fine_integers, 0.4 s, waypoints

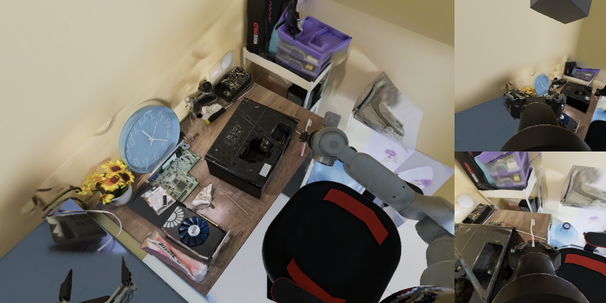R 589 -414 42, 52 -32 -79, -73 -66 -20, 9. L 415 322 341, 93 -25 -27, -27 -96 -1, 101. Camera 152 172 994, 47 -27 -84, -50 -87 0
58944,-41439,4212,26172,-12713,9827,863,41485,32200,34130,23663,-3284,17944,10100

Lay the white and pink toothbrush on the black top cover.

59452,-41472,13876,26171,-12690,9897,0,41485,32200,34130,23663,-3284,17944,10100
